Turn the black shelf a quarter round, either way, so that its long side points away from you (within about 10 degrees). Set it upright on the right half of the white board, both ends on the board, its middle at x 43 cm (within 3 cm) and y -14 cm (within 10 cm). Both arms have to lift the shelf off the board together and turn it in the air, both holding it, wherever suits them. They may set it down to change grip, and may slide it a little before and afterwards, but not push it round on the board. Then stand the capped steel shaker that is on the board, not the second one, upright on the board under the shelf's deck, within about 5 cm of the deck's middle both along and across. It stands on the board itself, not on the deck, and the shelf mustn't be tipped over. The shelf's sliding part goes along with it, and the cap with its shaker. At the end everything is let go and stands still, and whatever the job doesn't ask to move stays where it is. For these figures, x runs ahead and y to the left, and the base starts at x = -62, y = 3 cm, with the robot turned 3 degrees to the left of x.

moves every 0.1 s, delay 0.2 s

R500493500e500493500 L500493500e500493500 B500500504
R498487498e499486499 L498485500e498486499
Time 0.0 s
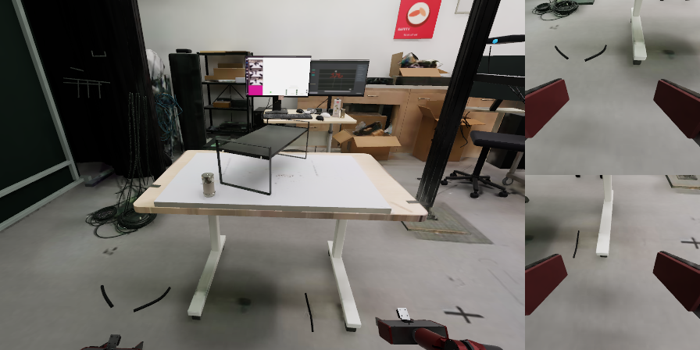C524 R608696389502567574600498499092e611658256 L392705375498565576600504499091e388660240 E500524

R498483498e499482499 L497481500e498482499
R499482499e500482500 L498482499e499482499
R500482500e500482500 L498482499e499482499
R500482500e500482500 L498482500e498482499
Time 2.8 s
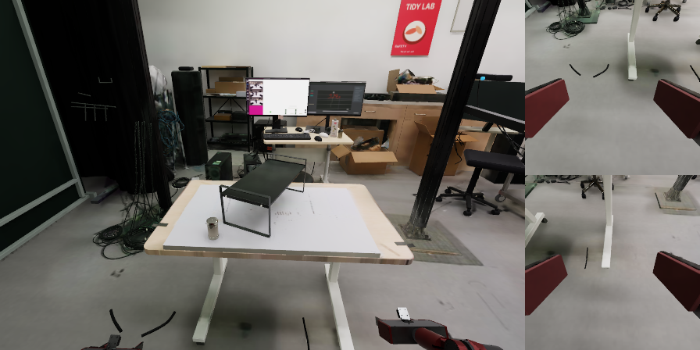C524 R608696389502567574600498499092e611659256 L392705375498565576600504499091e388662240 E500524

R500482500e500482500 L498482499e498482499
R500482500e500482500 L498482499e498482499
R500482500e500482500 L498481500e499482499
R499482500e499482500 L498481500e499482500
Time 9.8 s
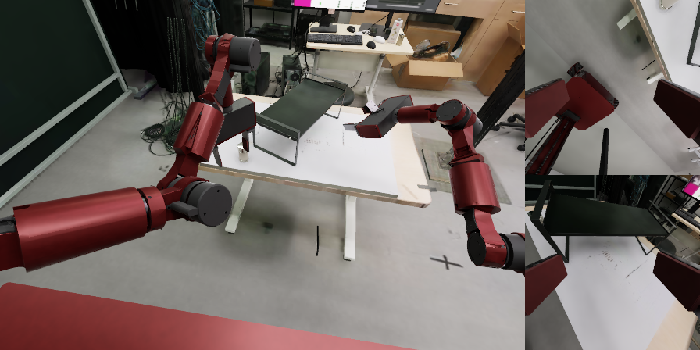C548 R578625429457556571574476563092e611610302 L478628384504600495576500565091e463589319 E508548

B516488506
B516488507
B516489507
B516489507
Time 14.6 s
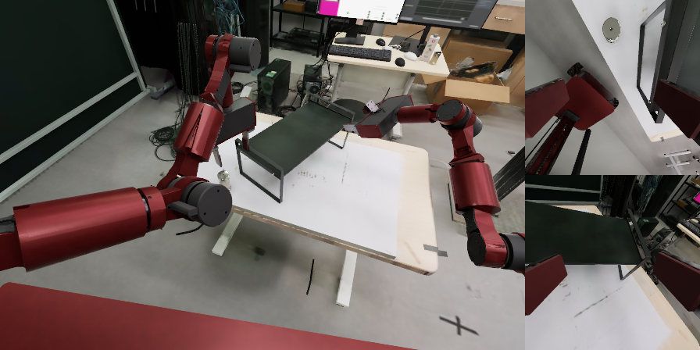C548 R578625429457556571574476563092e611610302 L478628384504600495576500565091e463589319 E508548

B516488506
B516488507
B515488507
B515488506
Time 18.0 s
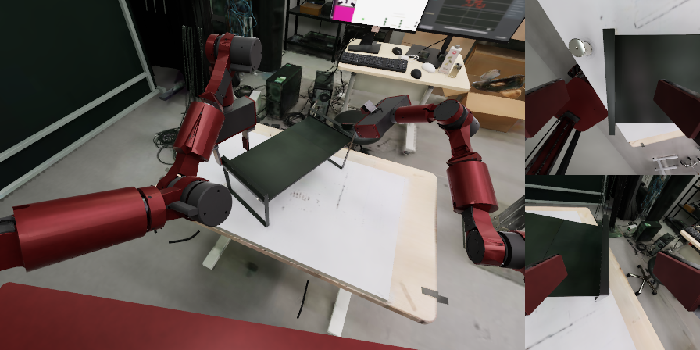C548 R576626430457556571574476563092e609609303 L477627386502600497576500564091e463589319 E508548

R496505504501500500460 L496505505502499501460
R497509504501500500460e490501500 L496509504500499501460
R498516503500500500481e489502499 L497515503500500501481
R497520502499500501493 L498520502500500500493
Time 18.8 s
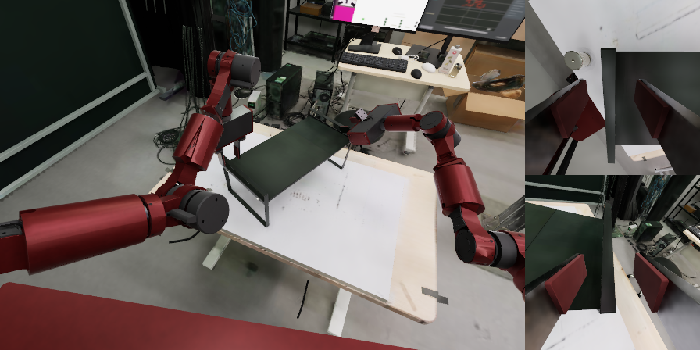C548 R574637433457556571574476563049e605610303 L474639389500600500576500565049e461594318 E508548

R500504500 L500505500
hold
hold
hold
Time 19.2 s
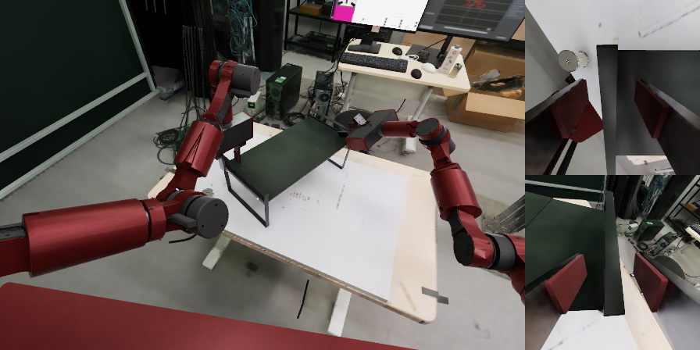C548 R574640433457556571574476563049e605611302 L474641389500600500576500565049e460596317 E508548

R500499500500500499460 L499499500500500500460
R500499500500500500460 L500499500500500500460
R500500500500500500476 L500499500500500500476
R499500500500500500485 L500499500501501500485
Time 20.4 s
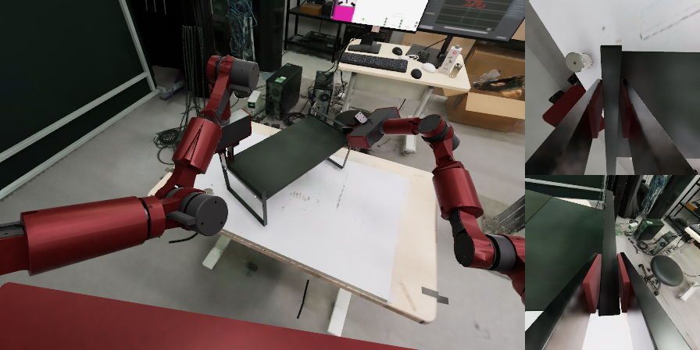C548 R574636431458557571574476563015e605613301 L472637389499600500576501565015e460595319 E508548

R508495464500513500490 L495493510500513500490
R509498459500515500490e489538466 L495497513500514500490
R507500460500514501490e486532468 L496498513500513500490
R504500464500512501490 L497499511500512500490
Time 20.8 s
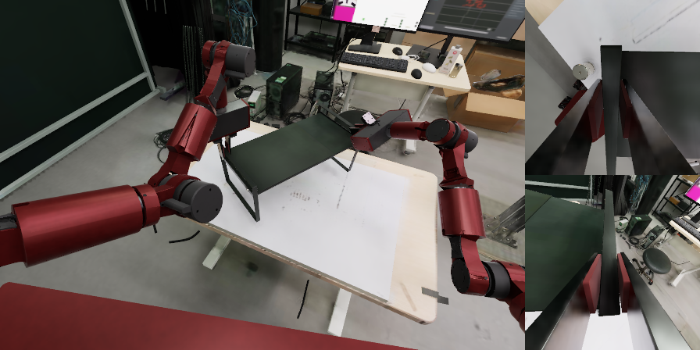C548 R578631417473557578584475548015e604625291 L470632393499600500587501550014e456590323 E508548

R503499476500508500490 L499499508501509499490
R501499486500505500490 L500498505501505499490
R500498494 L500499502
R499498498
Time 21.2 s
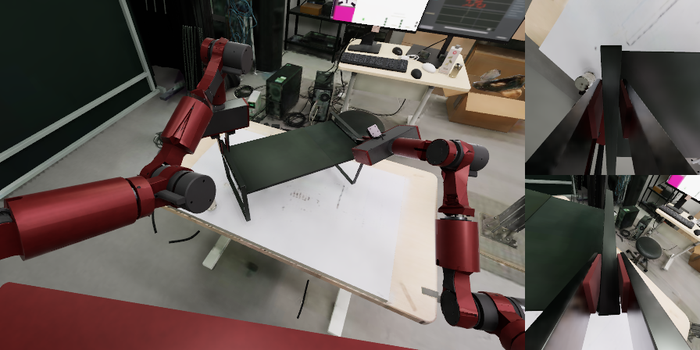C548 R580631406483557581590475536015e600634282 L469632397499600500593501538015e454589326 E508548

R500498500
R500498500
R500498500
R500497500
R500498500
R500498501
R500498501
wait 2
B501503495
B501507489
B502510484
B502513483
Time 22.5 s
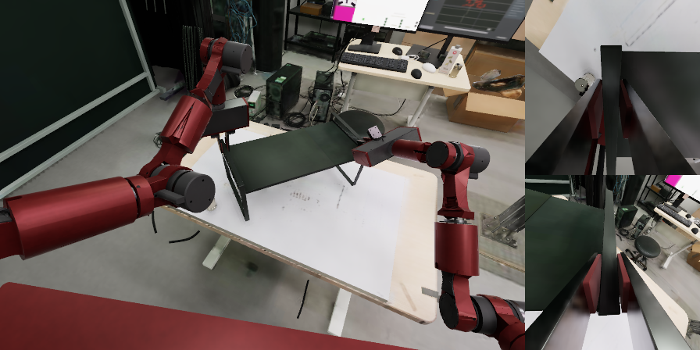C548 R580631405484557581590475536015e600634281 L469632397499600500593501537015e454588327 E508548

B502514479
B501514479
B501515479
B500515479
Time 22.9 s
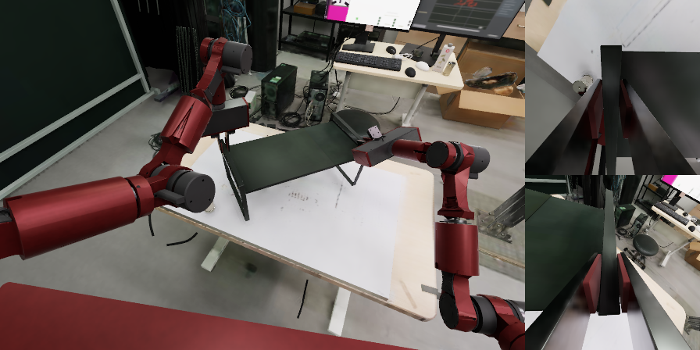C548 R580631405484557581590475536015e600634281 L469632397499600500593500537015e453588326 E508548

B500515479
B500515478
B500514478
B501514478
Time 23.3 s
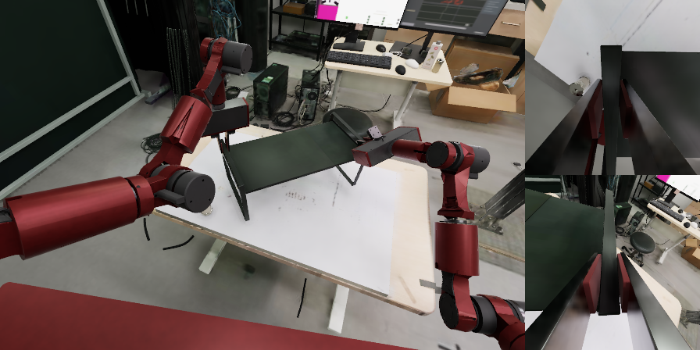C548 R580631405484557581590475536015e600634281 L469632397499600500593500537015e453588326 E508548

B501514478
B501515479
B500515479
B500515479
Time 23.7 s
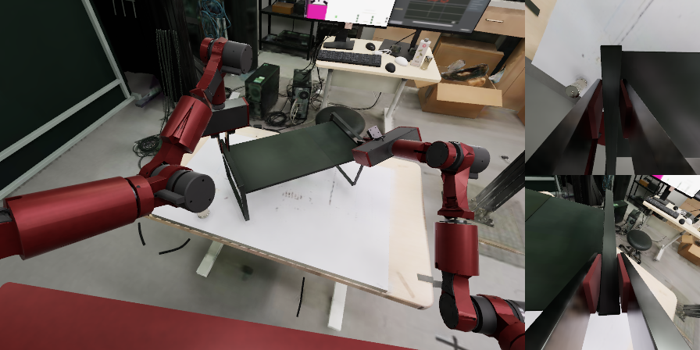C548 R580631405484557581590475536015e600634281 L469632397499600500593500537015e453588326 E508548

B500515479
B500514478
B500514478
B500514478
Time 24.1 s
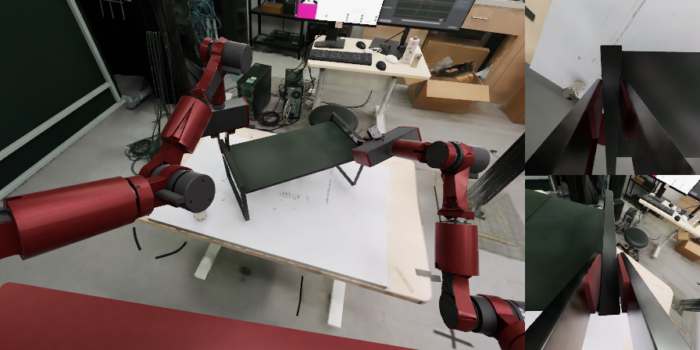C548 R580631405484557581590475536015e600634281 L469632397499600500593500537015e453588326 E508548

B500514479
B501515479
B501515479
B501515479
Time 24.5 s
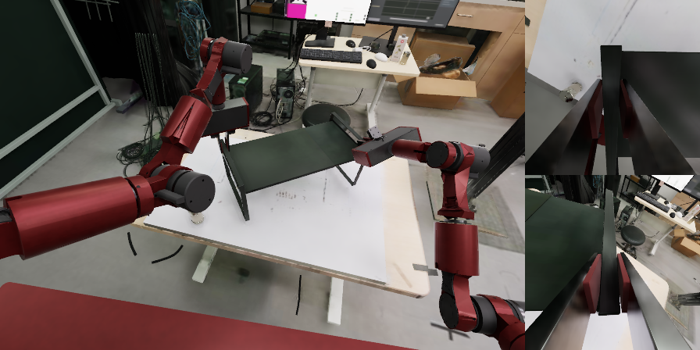C548 R580631405484557581590475536015e600634281 L469632397499600500593500537015e453588326 E508548

B501515478
B501514478
B501514478
B501514478
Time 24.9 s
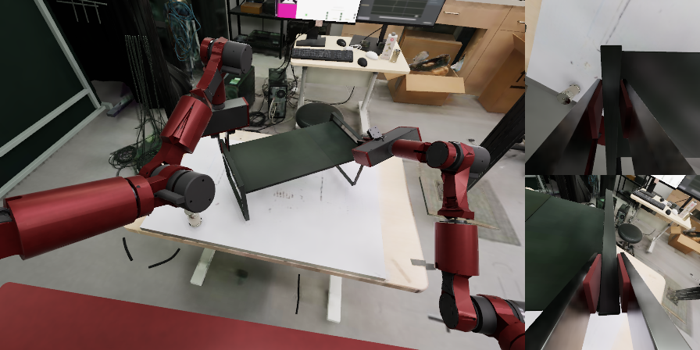C548 R580631405484557581590475536015e600634281 L469632397499600500593500537015e453588326 E508548

B501514479
B502515479
B502515479
B502515479
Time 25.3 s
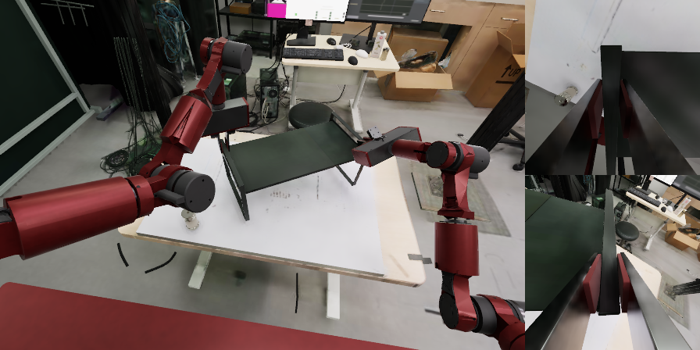C548 R580631405484557581590475536015e600634282 L469632397499600500593500537015e453588326 E508548

B502515478
B502514478
B502514478
B502514478
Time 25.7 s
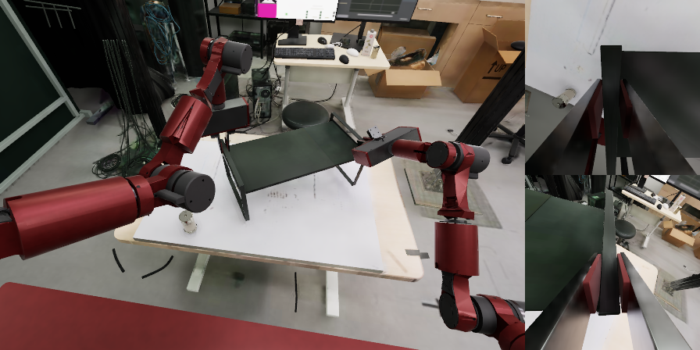C548 R580631405484557581590475536015e600634281 L469632397499600500593500537015e453588326 E508548

B502514479
B502515479
B502515479
B502515479
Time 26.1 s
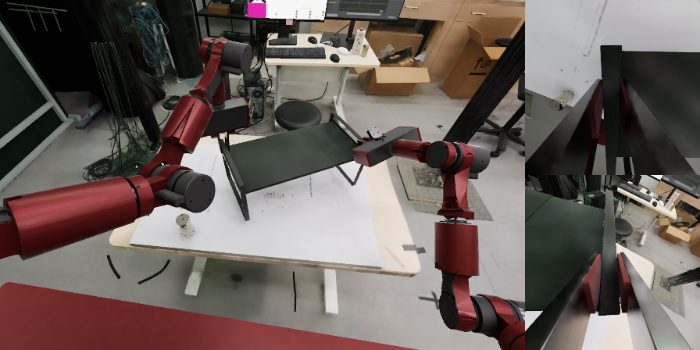C548 R580631405484557581590475536015e600634281 L469632397499600500593500537015e453588326 E508548

B502515478
B502514478
B502514478
B502514478
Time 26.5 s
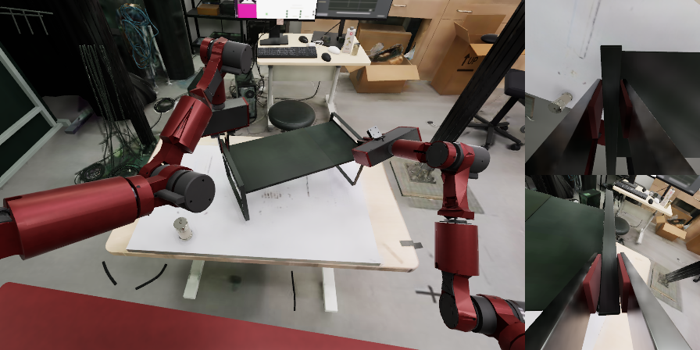C548 R580631405484557581590475536015e600634281 L469632397499600500593500537015e453588326 E508548

B502515479
B502515479
B502515479
B502515479
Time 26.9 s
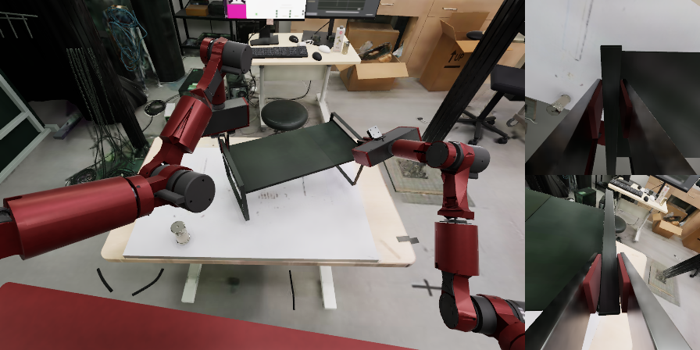C548 R580631405484557581590475536015e600634281 L469632397499600500593500537015e453588326 E508548

B502515478
B502515478
B502515478
B502514479
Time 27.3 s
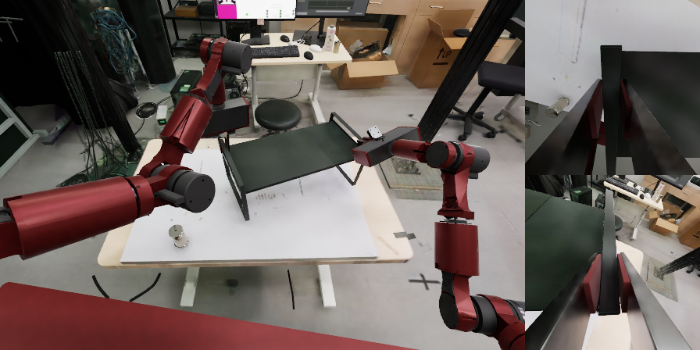C548 R580631405484557581590475536015e600634282 L469632397499600500593500537015e453588326 E508548

B502514479
B502514479
B502515478
B502515478
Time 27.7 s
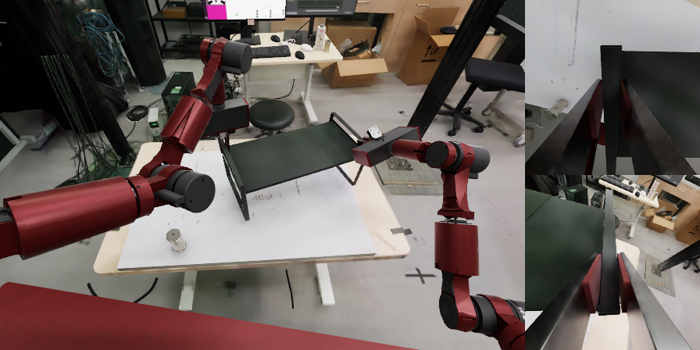C548 R580631405484557581590475536015e600634281 L469632397499600500593500537015e453588326 E508548

B502515478
B502515478
B502515479
B502515479
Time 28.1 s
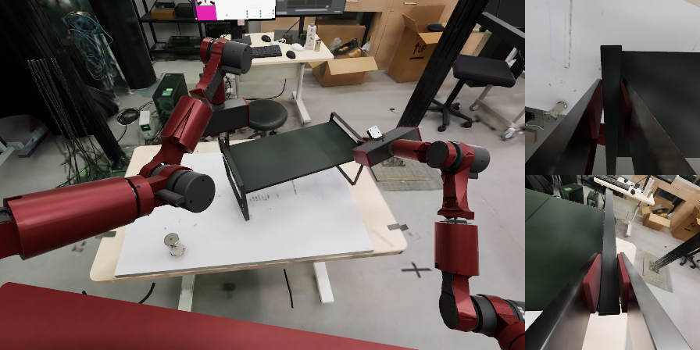C548 R580631405484557581590475536015e600634282 L469632397499600500593500537015e453588326 E508548

B502514479
B502514479
B502514478
B502515478
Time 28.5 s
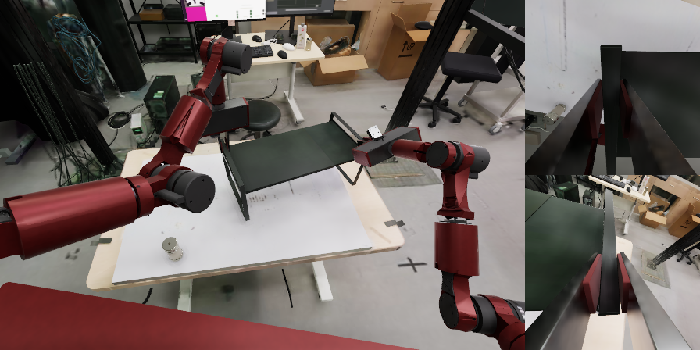C548 R580631405484557581590475536015e600634281 L469632397499600500593500537015e453588326 E508548

B502515478
B501515479
B501515479
B501515479
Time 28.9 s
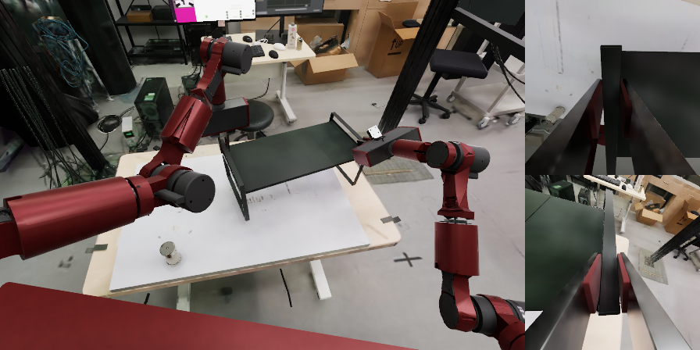C548 R580631405484557581590475536015e600634281 L469632397499600500593500537015e453588326 E508548

B502515479
B502515478
B502515478
B502515479
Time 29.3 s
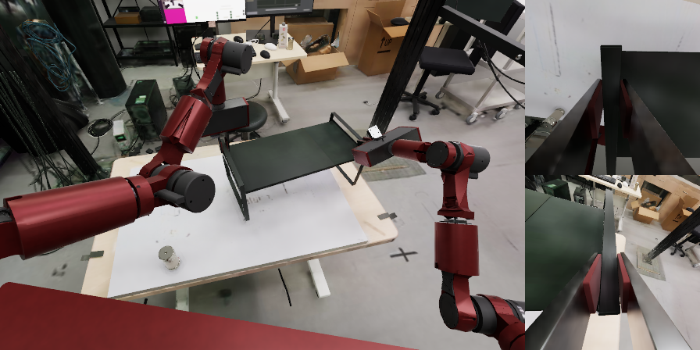C548 R580631405484557581590475536015e600634281 L469632397499600500593500537015e453588326 E508548

B502514478
B502514479
B501514479
B501515478
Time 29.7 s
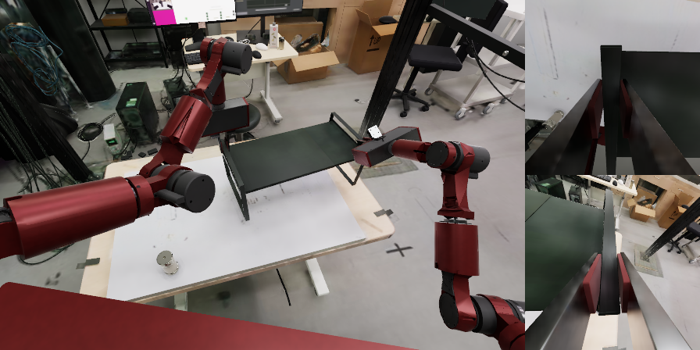C548 R580631405484557581590475536015e600634281 L469632397499600500593500537015e453588326 E508548

B501515478
B501511484
B501508490
B501504494
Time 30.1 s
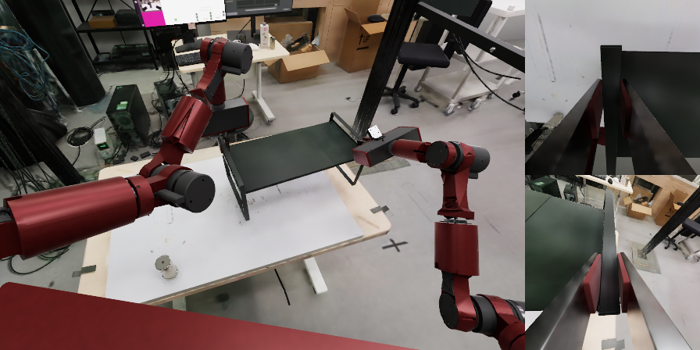C548 R580631405484557581590475536015e600634282 L469632397499600500593500537015e453588326 E508548

hold
hold
hold
hold
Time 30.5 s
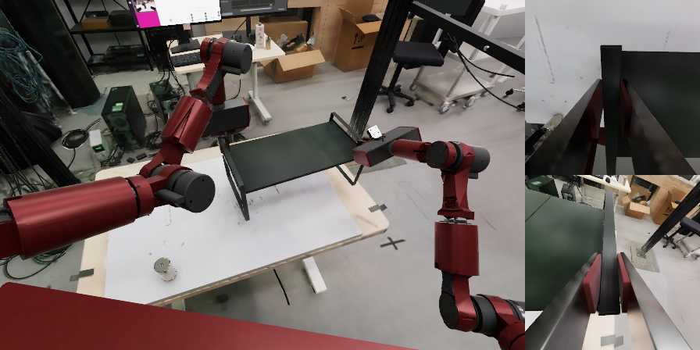C548 R580631405484557581590475536015e599635281 L469632397499600500593500537015e453589326 E508548

R497499495500501501490 L497499500500502501490
R494499491500503501490 L494499500500503500490
R487500481500505500490 L486499499499505500490
R480499471500507500490 L480500499499507500490
R474502464500509501490 L475502498500509500490
R470505459500510500490 L473505498500510500490
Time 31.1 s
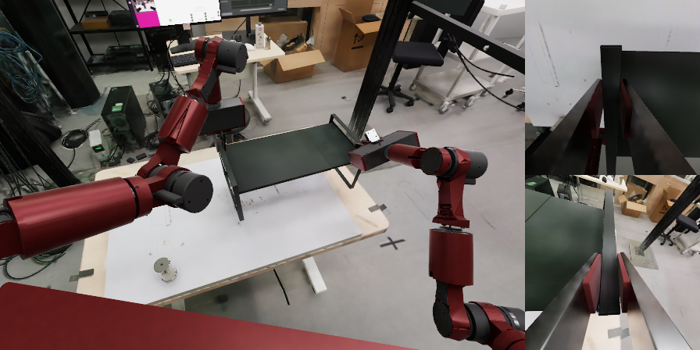C548 R575631397490556582592475529015e593638276 L464632397499600500595500530015e450591327 E508548

R471511461500510500490 L475511498500510500490
R474515466500508500490 L478515498500509500490
R482515476500506500490 L485514498499506500490
R488513484500504500490 L490513498499504500490
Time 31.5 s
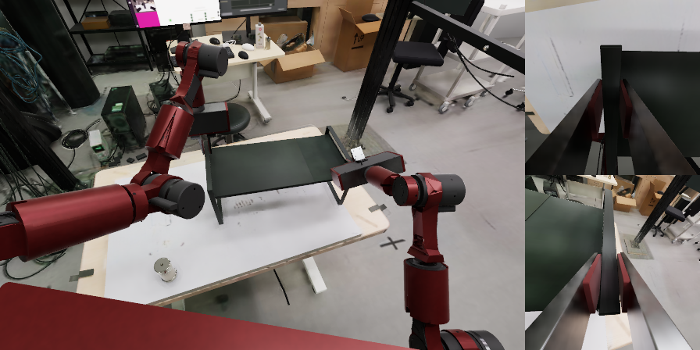C548 R564634383501556583595475516015e582644265 L454635397500600501598500518015e446597327 E508548

R494509492 L496509499
R498507498 L499507500
R500505500 L500505500
R500505500 L500505499
